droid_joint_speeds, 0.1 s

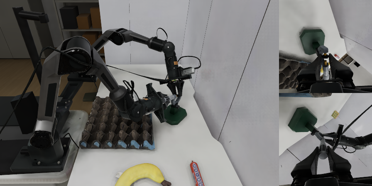R joints 10 110 -44 -44 -52 -115, 418 -97 148, 66 69 -30, -33 63 70, 24. L joints -23 139 -126 -28 58 -64, 493 -15 119, 17 -54 -82, 73 -49 48, 21. Camera 285 -711 598, 3 83 -56, 100 -3 0

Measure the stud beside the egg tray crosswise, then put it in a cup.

[0.02, 0.05, 0.01, 0.07, -0.11, 0.06, 0.80, 0.00, 0.00, 0.00, 0.00, 0.00, 0.00, 0.90]
